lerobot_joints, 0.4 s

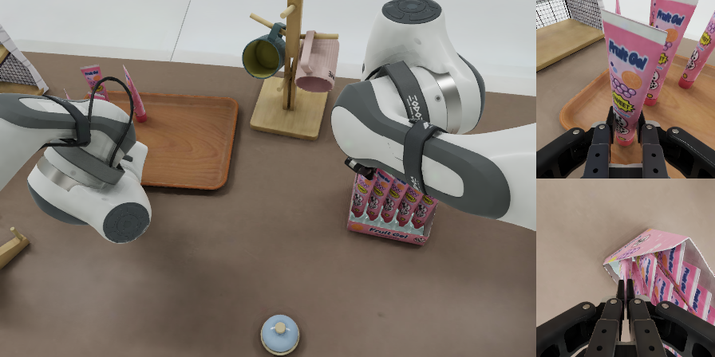R joints 64 12 -36 -107 5 118 -22, 522 -111 152, 2 -1 -100, 76 -65 2, 5. L joints -13 3 -4 -143 111 138 -145, 568 429 62, 70 51 -50, 58 -81 0, 25. Camera 2 2 851, 57 7 -82, 12 -99 -1
{"right_j1.pos": 64.0, "right_j2.pos": 12.1, "right_j3.pos": -36.2, "right_j4.pos": -107.4, "right_j5.pos": 5.3, "right_j6.pos": 118.3, "right_j7.pos": -21.6, "right_grip.pos": 6, "left_j1.pos": -12.9, "left_j2.pos": 3.3, "left_j3.pos": -3.7, "left_j4.pos": -142.9, "left_j5.pos": 111.4, "left_j6.pos": 137.9, "left_j7.pos": -145.4, "left_grip.pos": 29}

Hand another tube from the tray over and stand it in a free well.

{"right_j1.pos": 64.0, "right_j2.pos": 12.0, "right_j3.pos": -36.2, "right_j4.pos": -107.5, "right_j5.pos": 5.3, "right_j6.pos": 118.2, "right_j7.pos": -21.5, "right_grip.pos": 23, "left_j1.pos": -12.8, "left_j2.pos": 2.0, "left_j3.pos": -3.6, "left_j4.pos": -143.1, "left_j5.pos": 110.5, "left_j6.pos": 138.5, "left_j7.pos": -143.9, "left_grip.pos": 0}
